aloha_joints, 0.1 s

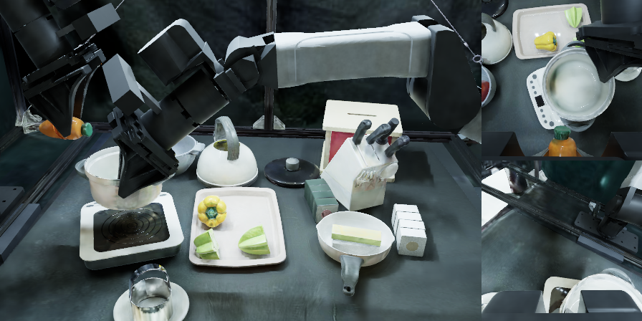R joints 4 150 145 -32 -11 -23, -48 196 130, -23 78 -59, 89 41 20, 7. L joints 11 55 59 -69 7 13, 29 301 192, -2 -44 -90, -100 2 1, 28. Camera -599 -5 474, 88 6 -47, 7 -100 0
[0.198, 0.954, 1.027, -1.202, 0.118, 0.220, 0.38, 0.070, 2.624, 2.538, -0.558, -0.188, -0.396, 0.09]

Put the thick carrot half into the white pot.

[0.196, 0.957, 1.047, -1.207, 0.108, 0.221, 0.00, 0.063, 2.654, 2.549, -0.558, -0.216, -0.417, 0.00]
